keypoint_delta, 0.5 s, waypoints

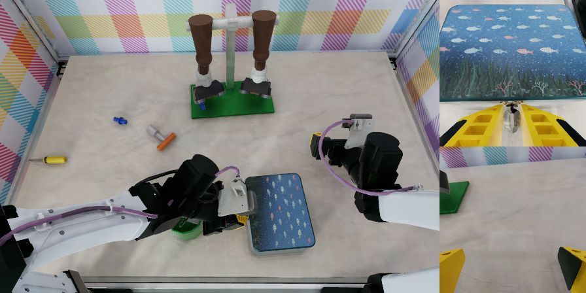R 290 633 383, -7 43 90, 100 7 4, 94. L 35 633 182, 76 65 4, 7 -2 -100, 17. Camera 701, -2 87 49, 100 2 0

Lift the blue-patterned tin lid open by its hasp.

R500500500 L510452500498503511497502499
